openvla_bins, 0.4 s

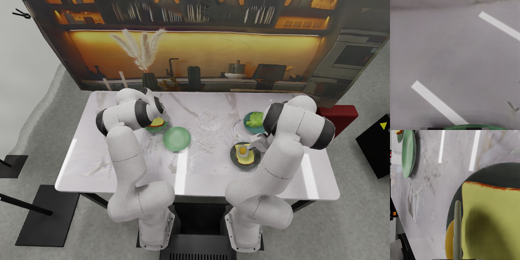R 317 106 1231, -80 46 38, 55 33 76, 4. L -208 -115 1434, 30 33 89, 56 69 -45, 15. Camera 1183, -2 -53 -85

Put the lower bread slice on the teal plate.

128 128 127 129 128 128 145 128 128 129 128 128 128 52
